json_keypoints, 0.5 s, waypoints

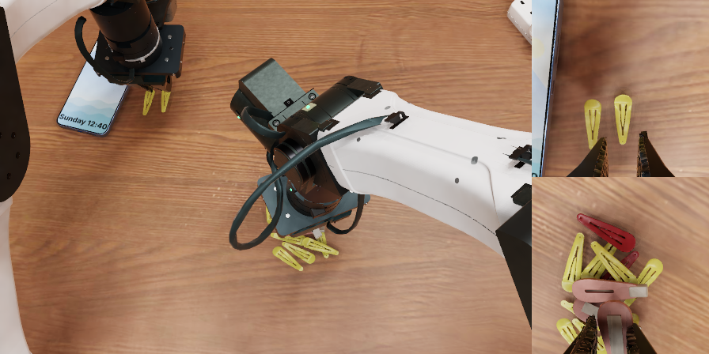R 270 -14 44, 15 10 -98, 44 -90 -2, 19. L 442 185 43, 11 0 -99, 0 -100 0, 17. Camera -6 -24 699, 44 8 -90, 7 -100 -6
{"right": {"points": [252.3, -26.1, 162.2, 261.4, 3.1, 44.5, 278.8, -31.9, 43.7]}, "left": {"points": [429.3, 184.5, 161.9, 442.5, 166.4, 42.6, 442.4, 203.0, 42.6]}}

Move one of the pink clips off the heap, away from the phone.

{"right": {"points": [250.3, -30.7, 175.0, 266.7, -9.2, 57.6, 275.5, -27.1, 57.3]}, "left": {"points": [426.5, 184.6, 176.7, 443.8, 166.8, 58.0, 443.7, 202.5, 58.0]}}
